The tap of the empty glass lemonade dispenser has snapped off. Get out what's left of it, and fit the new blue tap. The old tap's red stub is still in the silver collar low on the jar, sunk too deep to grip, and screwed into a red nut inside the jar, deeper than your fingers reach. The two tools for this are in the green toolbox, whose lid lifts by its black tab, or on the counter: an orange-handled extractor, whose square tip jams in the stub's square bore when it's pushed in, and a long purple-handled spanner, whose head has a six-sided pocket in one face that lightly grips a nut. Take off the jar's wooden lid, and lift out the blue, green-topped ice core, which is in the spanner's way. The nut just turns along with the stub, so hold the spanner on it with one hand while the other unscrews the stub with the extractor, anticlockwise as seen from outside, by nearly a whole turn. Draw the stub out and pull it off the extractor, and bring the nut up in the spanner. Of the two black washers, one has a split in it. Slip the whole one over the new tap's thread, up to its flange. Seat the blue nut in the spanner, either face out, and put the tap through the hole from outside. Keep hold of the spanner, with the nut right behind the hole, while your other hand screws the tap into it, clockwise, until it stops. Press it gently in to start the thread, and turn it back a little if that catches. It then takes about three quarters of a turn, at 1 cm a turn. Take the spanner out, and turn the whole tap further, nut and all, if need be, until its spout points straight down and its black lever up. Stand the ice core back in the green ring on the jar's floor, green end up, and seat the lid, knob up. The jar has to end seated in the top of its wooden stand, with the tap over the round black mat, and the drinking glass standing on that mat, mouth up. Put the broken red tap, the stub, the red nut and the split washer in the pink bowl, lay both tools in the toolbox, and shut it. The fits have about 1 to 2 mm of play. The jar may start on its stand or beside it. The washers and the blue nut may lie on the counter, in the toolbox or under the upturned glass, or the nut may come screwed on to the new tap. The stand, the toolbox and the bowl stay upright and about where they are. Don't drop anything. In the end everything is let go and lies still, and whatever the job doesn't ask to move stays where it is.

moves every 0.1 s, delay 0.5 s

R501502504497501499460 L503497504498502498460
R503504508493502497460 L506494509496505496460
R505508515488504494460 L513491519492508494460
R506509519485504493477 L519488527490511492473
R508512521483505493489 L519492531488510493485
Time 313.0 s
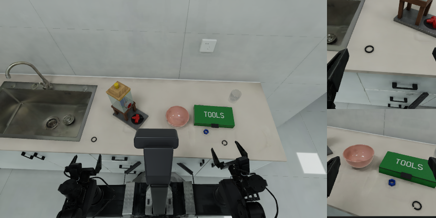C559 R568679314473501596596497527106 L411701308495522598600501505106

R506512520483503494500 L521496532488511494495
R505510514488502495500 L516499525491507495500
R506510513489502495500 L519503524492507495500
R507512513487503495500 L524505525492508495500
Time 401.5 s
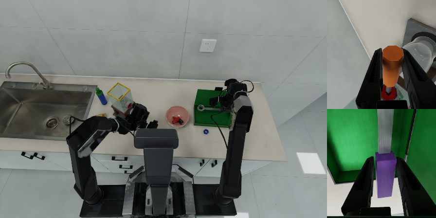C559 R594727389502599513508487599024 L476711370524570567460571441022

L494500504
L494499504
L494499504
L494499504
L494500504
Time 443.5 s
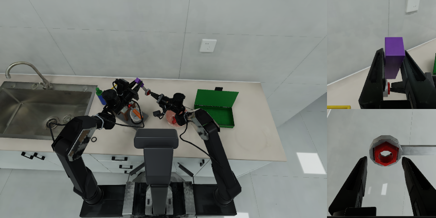C559 R481699400417499556481407469040 L472658388555495583583502445018

R505500494
R511499491
R513500492
R512500493 L498499501
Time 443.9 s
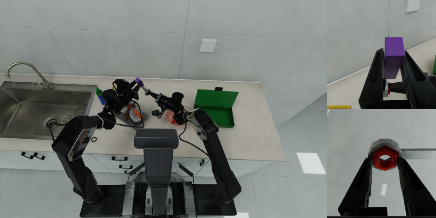C559 R479699400417498555481407469027 L472658388555495583583502445018

R511500494 L498499501
R510499496
R510498496
R509498496
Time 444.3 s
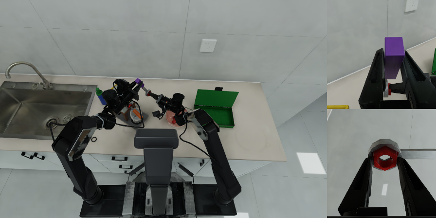C559 R481699398417499555480407469027 L473658388556495583583501444018

R509498496
R508498497
R506498499
R504498500
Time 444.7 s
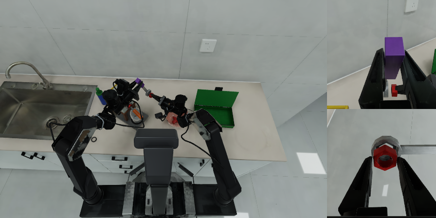C559 R484700396416500555480407470027 L473658388556495583583501444018

R503498500
R502499500
R502498501
R502499501
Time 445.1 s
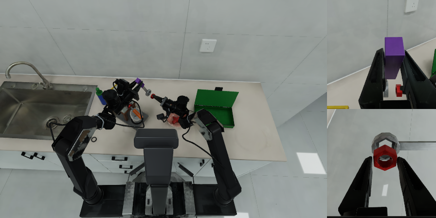C559 R486700395416500555480407470027 L473658388556495583583501444018

hold
hold
hold
hold
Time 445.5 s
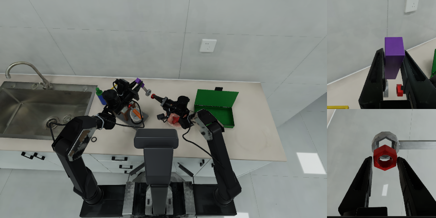C559 R487700394417500555480407469027 L473658388556495583583501444018

R504502499498502498490
R508504498496503495490
R515505496493505491490
R520507495491507487490
R523505494490507485490
R522503493490506485490
R523503494490506485490
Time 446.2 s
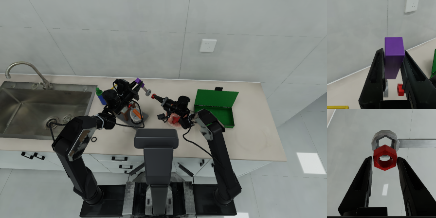C559 R488700394417503556478407472027 L473658388556495583583501444018

R522505494490505484490
R522505494490505484490
R522503495491504484490
R521503495491503483490
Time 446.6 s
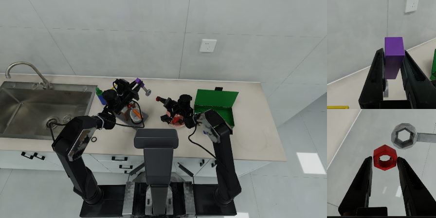C559 R495704392424524561460409486027 L473658388556495583583501444018

R521504496491503483490
R520505496491502483490
R521506496491501483490
R520506496491500483490
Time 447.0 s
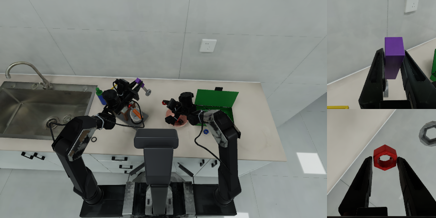C559 R505709388439553559438422505027 L473658388556495583583501444018

R520506496490500483490
R518512496490500484490
R517515497491499485490
R513525498493499488490
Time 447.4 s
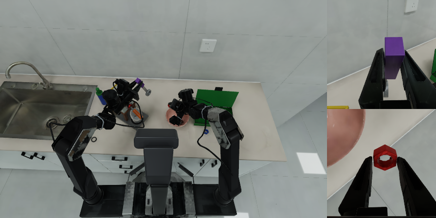C559 R513711386454571553423438515027 L473658388556495583583501444018

R508530499495499492490
R504524499497499495490
R502522499498500497490
R500520500
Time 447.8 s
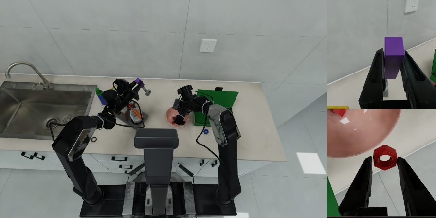C559 R522715383474587541410462522027 L473658388556495583583501444018

R500519500
R501517499
R501513499
R501511499
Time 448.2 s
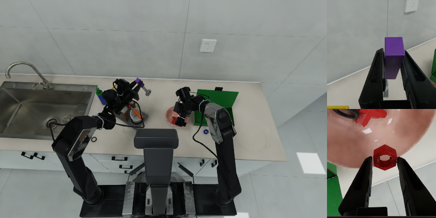C559 R524723383480590537408470523027 L473658388556495583583501444018

R500510500
R500511500
R500511500
R500511500
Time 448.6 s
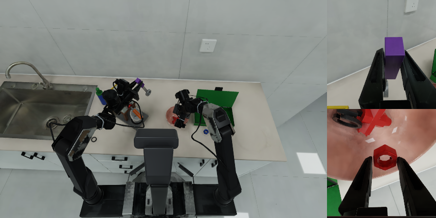C559 R524728383480591537408470524027 L473658388556495583583501444018

R500507499500499500514
R501505499500499500514
R501503499499500499512
hold
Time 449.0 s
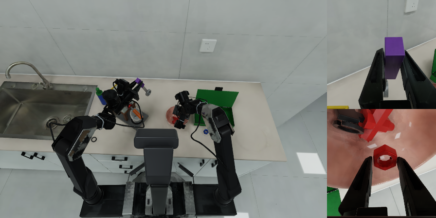C559 R524731383480590538408470524027 L473658388556495583583501444018

hold
hold
hold
hold
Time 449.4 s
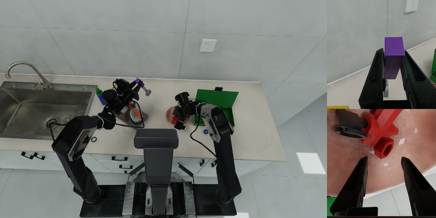C559 R524733383480591538407470523039 L473658388556495583583501444018

hold
hold
hold
R500489500
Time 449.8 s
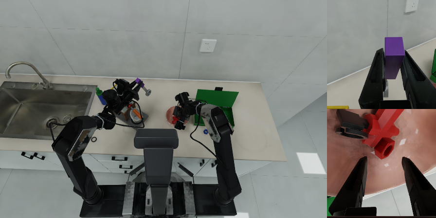C559 R524733383480591537407470524039 L473658388556495583583501444018

R500478500501500501500
R500464500
R501454499
R512462493498505500507
R524475487494510499507
R522489489495507498500
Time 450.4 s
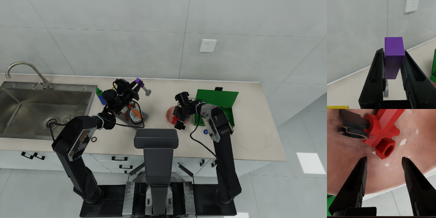C559 R525732383481591536407471524039 L473658388556495583583501444018

R525499490494508498500
R529506486492511499500
R527507486493510499500
R528507485493511498500
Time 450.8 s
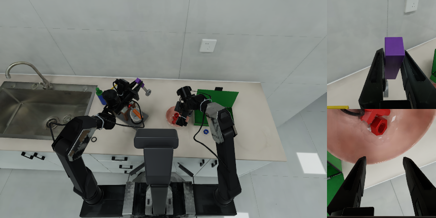C559 R528718380483593534409472530045 L473658388556495583583501444018

R530508483492512498500
R526507486493510498500
R527507485493510499500
R530508483492512499500
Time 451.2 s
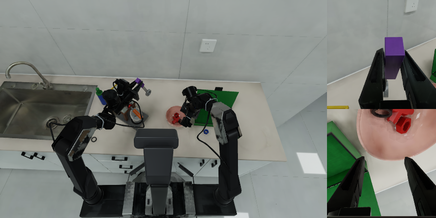C559 R537719376488595528412477541046 L473658388556495583583501444018

R527507486493510498500
R525506486493510498500
R525507486493511499500
R526507486493510499500
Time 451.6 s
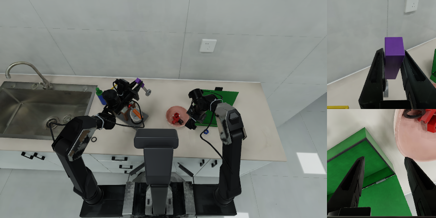C559 R546722371494598521418483555046 L473658388556495583583501444018

R516504491496506499500
R512503492497505499500
R512503492497505499500
R513503492497506499500
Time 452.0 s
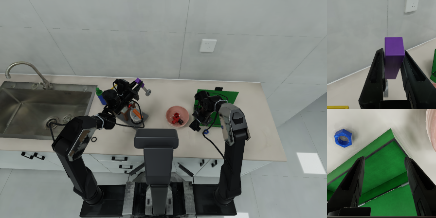C559 R556725365498599512427490567046 L473658388556495583583501444018

R511502493497505500500
R509502494498504500500
R509502495498503500500
R508502495498503499500
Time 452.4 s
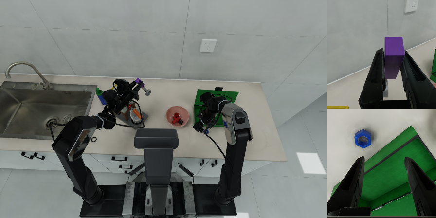C559 R563727362500600506433496575046 L473658388556495583583501444018

R508501495498503499500
R507501495498503500500
R505501496
R503500498
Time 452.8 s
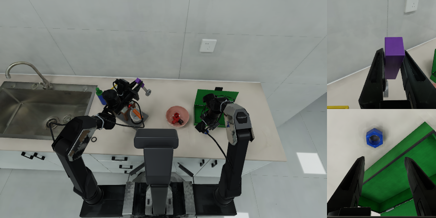C559 R566728360500600503437498578046 L473658388556495583583501444018

hold
hold
hold
R500507499500499500500
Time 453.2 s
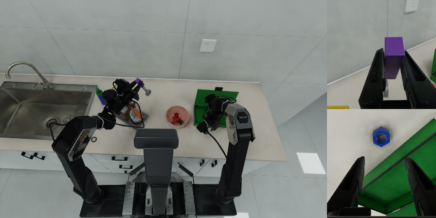C559 R568728359501600501439500580046 L473658388556495583583501444018

R500514499500498500500
R500521498499497500500
R500523497499496500500
R500519497498497500500
R500515497
R500513499
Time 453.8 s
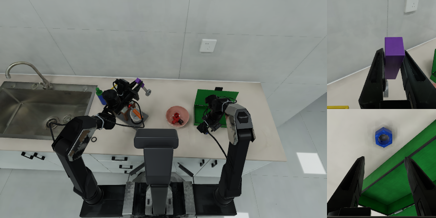C559 R569730358501600501440500580046 L473658388556495583583501444018

R501513499
R501509499
R501508499
R500508499
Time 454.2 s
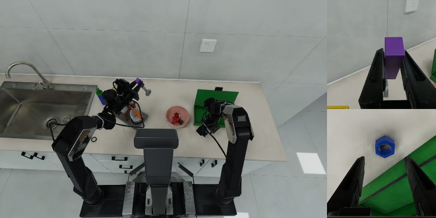C559 R568737358500600500437500578046 L473658388556495583583501444018

R500509499
R500510499
R500508499
R500505498
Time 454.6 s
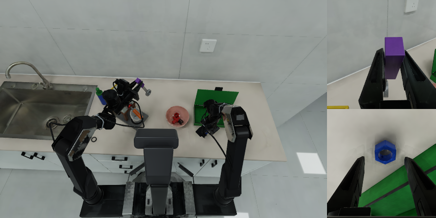C559 R569740358500600500437500578046 L473658388556495583583501444018

R500503499
hold
hold
hold
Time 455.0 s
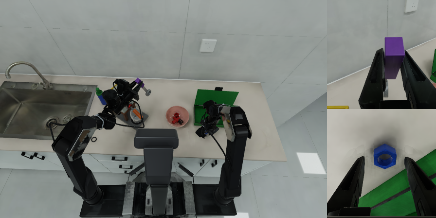C559 R569742358500600500437500578046 L473658388556495583583501444018

hold
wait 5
R501501500
R501501499500500500460
R500501499500501500460
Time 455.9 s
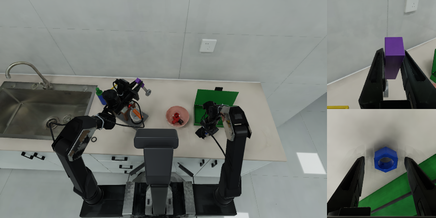C559 R568743357501600499437501577046 L473658388556495583583501444018

R500500500500501500468
R500500500500500500474
R500500500500500500474
R500500500500500500474
R500490500
R499480501501499499490
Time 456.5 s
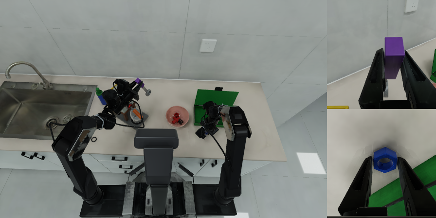C559 R569744357500600500437501577027 L473658388556495583583501444018

R499467502
R498457505503499500490
R498470505
R498486504
R498497502
R498499501
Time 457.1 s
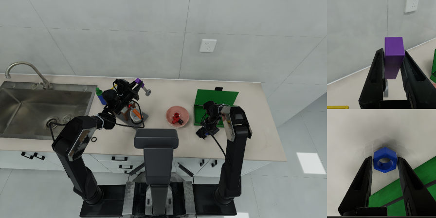C559 R569741356501600497437503577027 L473658388556495583583501444018

R498499501
R499499501
hold
hold
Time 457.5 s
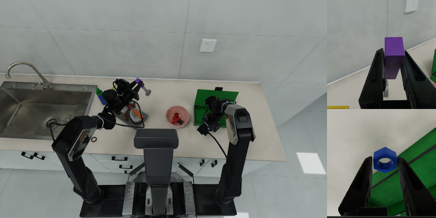C559 R569731357500600500436500577027 L473658388556495583583501444018

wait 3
R493494496503498500490 L503500495498501497490
R486489491506496501490 L505501489496503495490
R477482485509494502490 L507502483494504493490
R475478483511494503490 L509504480492505492490
R474477483511494503490 L510505480492505493490
R475478482511494504490 L510505479492505493490
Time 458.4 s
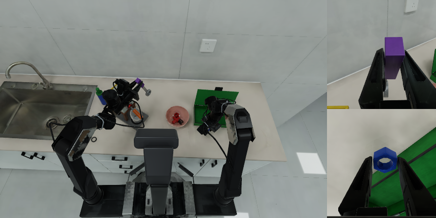C559 R568731357501600501436500577027 L473658388556495583583501444018

R474478482511494505490 L510506478491505492490
R474477481511494505490 L510506478491505492490
R473477482511494506490 L510505478491505493490
R472477482511494508490 L511505478491505493490
